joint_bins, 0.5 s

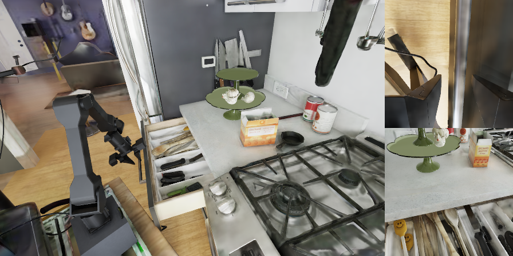R joints 56 119 61 -28 19 -11, 238 251 -69, 31 -13 -94, 86 -38 34, 33. Camera 46 -485 544, 51 67 -54, 76 -65 -9

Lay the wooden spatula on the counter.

130 115 138 102 126 143 96
